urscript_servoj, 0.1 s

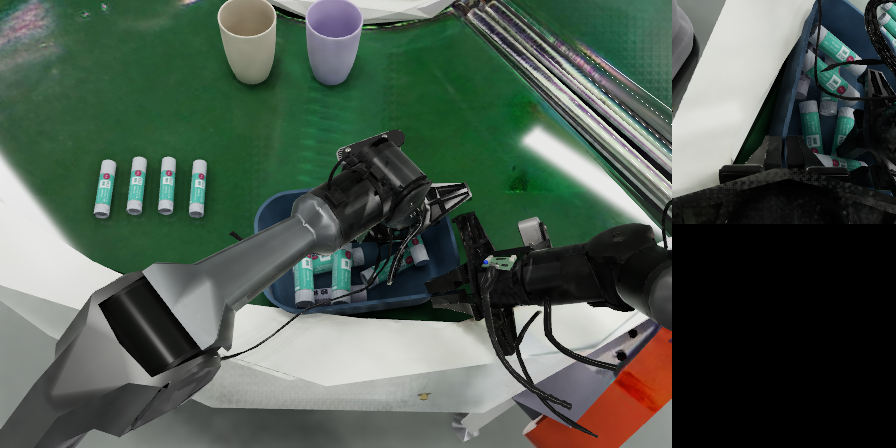R joints -1 94 -37 63 46 12, 266 -167 71, 20 63 -75, 81 33 49, 4. L joints -51 144 -127 1 58 -67, 368 -142 44, 27 -26 -93, -21 92 -32, 18. Camera 3 2 730, 47 -7 -88, -3 -100 6
servoj([-0.0216, 1.6327, -0.6393, 1.1030, 0.8059, 0.2065]) # right
rq_move(244) # right
servoj([-0.8919, 2.5122, -2.2231, 0.0255, 1.0094, -1.1638]) # left
rq_move(200) # left

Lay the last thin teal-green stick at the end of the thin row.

rq_move(253) # right
servoj([-0.8910, 2.5144, -2.2278, 0.0234, 1.0242, -1.1617]) # left
rq_move(224) # left
